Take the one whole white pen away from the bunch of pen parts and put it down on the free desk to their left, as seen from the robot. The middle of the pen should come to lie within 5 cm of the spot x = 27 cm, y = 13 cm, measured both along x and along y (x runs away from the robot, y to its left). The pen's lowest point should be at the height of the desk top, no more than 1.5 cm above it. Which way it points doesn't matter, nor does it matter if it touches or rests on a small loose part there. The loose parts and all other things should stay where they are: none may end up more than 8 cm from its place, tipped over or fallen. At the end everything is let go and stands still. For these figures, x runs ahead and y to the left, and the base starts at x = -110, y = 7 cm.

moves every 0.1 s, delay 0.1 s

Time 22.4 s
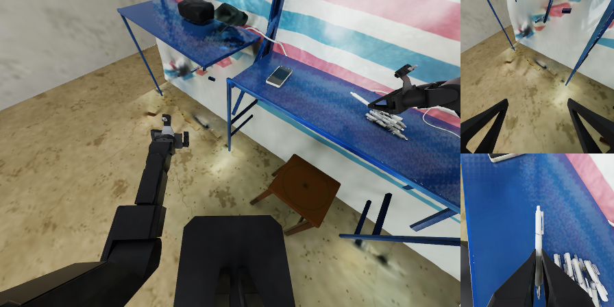C561 R638596361475577558590497544009e637543261 L437630349490555583599514503099e434605231

R483512528501516503493
R485514526500517503493
R485516526500517503493
R485518526500517502493
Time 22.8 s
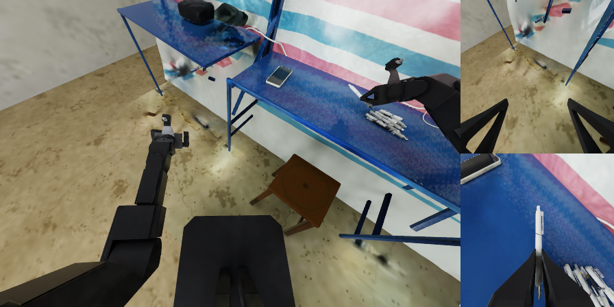C561 R637598372490576565599498517009e632549266 L437630349490555583599514503099e434605231

R487521525499516502493
R487520522500514502493
R492514517500511502493
R497516509499505502493
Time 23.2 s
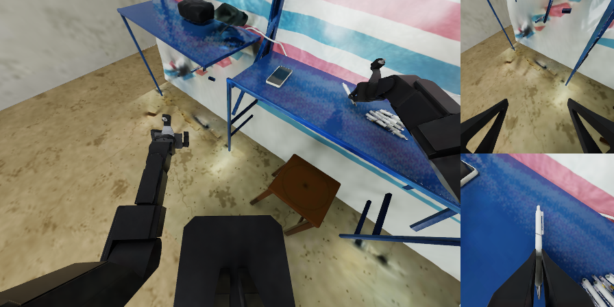C561 R632603381502576565600499498009e626553272 L437630349490555583599514503099e434605231

R503517506499503501493
R503518505
R499518504
R497518504
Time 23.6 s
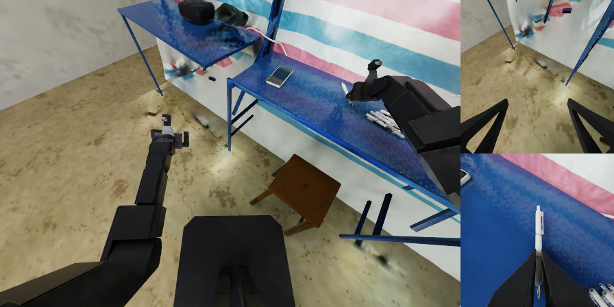C561 R633605383504575566600499495009e623554275 L437630349490555583599514503099e434605231

R497515502
R499515501
R499516501
R498516501
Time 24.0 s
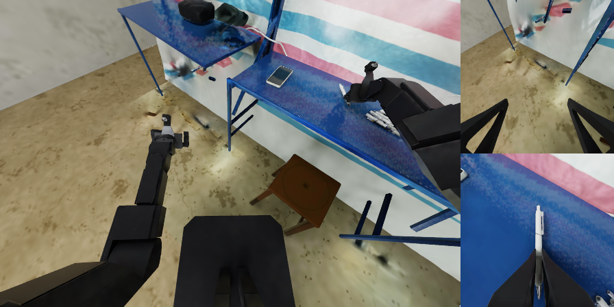C561 R634608385504575566600499495009e622554277 L437630349490555583599514503099e434605231

R496514500
R497511499
R498509499
R498508499
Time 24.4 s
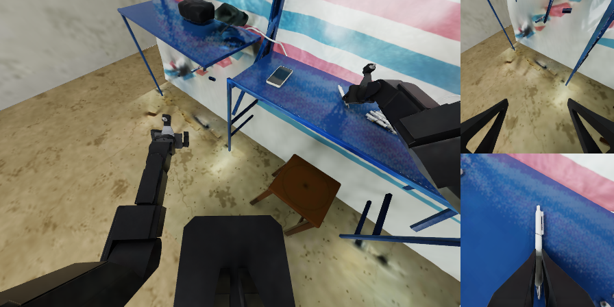C561 R633609385504575566600500495009e621554278 L437630349490555583599514503099e434605231

R498508499
R497508499
R497507499
R497505500
R499504499
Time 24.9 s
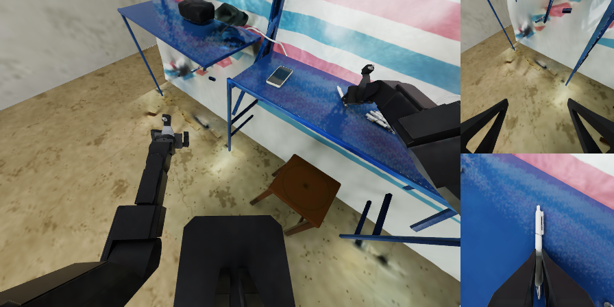C561 R633610385503576565600500495009e621554279 L437630349490555583599514503099e434605231

R501503499
R501503499
R501503499
R501503499
R500503499
R500503499
R500503499
R500502500
R500502500
R500503499
R500502499
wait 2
R500499501500500500514
R500497501500500500511
R499491497500500500527
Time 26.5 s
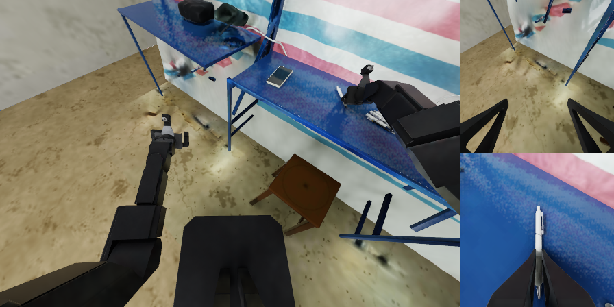C561 R633611385503576565600500495018e621554278 L437630349490555583599514503099e434605231

R498484494500499500519
R495467485502498500512
R498454475503500500500
R496448467505498499500
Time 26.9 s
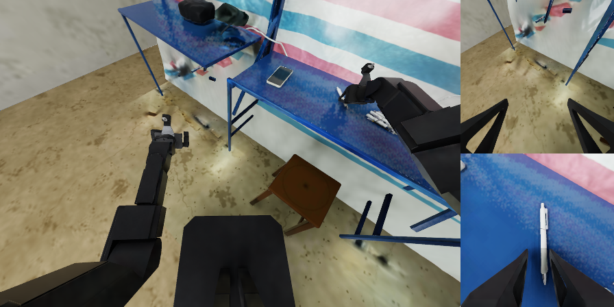C561 R632605378505579561600499493036e625555272 L437630349490555583599514503099e434605231

R487449466505497500500
R480457462504496500500
R478460460503496499500
R485473474503496499500
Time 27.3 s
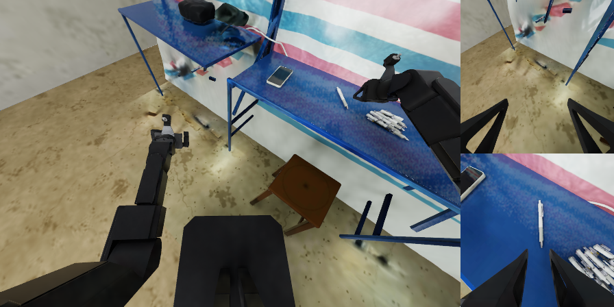C561 R629591363505578562600500492036e634554258 L437630349490555583599514503099e434605231

R491482491503496499500e505500488
R495492499
R498496499
R495499499
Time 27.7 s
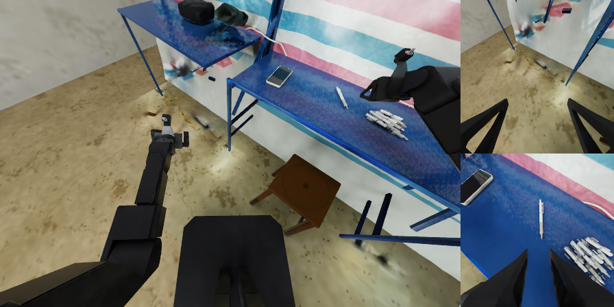C561 R628587361505577564600499494036e636553253 L437630349490555583599514503099e434605231

R495498499
R496498500
R497499500
hold
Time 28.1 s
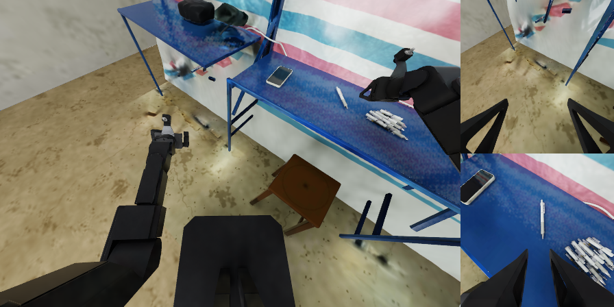C561 R627586361504576564600499495036e636553253 L437630349490555583599514503099e434605231

hold
hold
hold
hold
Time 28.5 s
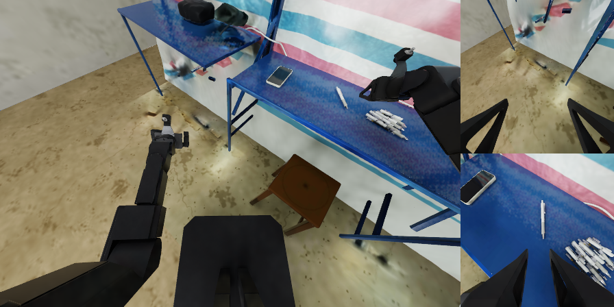C561 R627586361504576565600499495036e636553252 L437630349490555583599514503099e434605231

hold
hold
hold
hold
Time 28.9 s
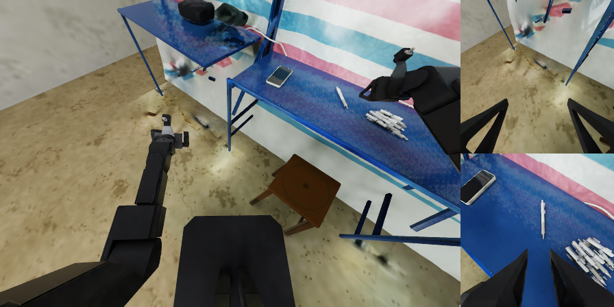C561 R627586361504576564600499495036e636553252 L437630349490555583599514503099e434605231

hold
hold
hold
hold
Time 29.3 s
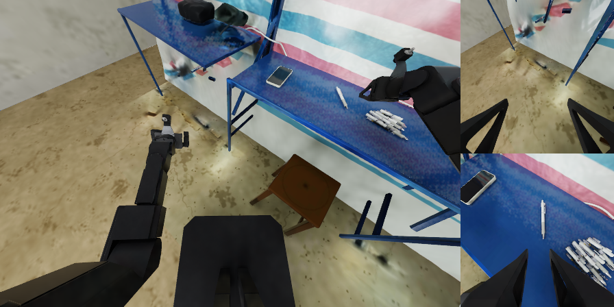C561 R627586361504576564600499495036e636553252 L437630349490555583599514503099e434605231

hold
hold
hold
hold
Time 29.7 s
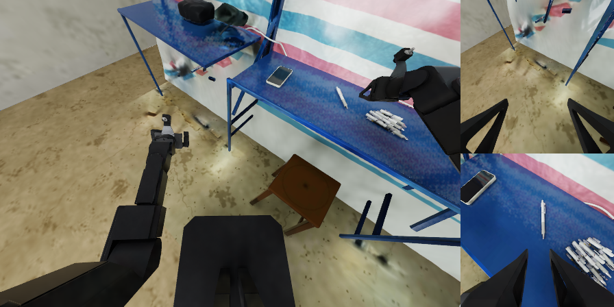C561 R627586361504576564600499495036e636553252 L437630349490555583599514503099e434605231

done
